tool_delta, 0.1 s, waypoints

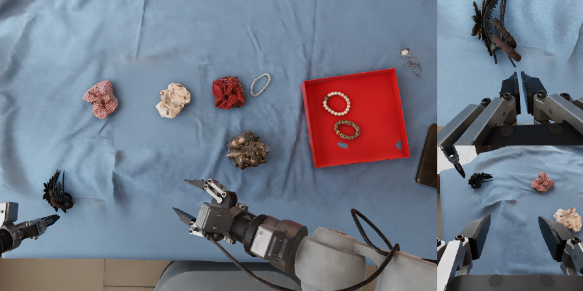R -97 609 -67, -77 56 29, 35 1 94, 60. L -451 774 -144, 20 97 14, 95 -22 23, 5. Camera 855, -4 100 5, 100 4 0

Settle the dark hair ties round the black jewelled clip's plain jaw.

R500499500500500501499 L519495521501501499498
